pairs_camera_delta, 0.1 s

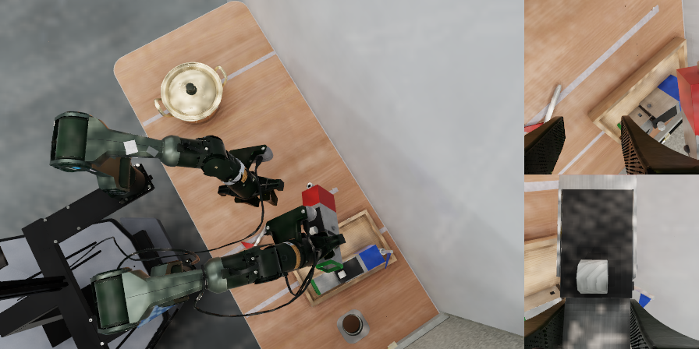R 139 160 889, 61 1 79, 72 -41 -56, 42. L 7 63 969, 50 46 74, 85 -10 -51, 44. Camera 1102, 0 -20 -98

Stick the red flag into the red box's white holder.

R: position x=+19 y=+9 z=-33 rotation rx=+1.6 ry=+0.8 rz=+4.1 grip=-42 | L: position x=-28 y=+39 z=+12 rotation rx=+15.2 ry=-5.2 rz=+12.1 grip=-14
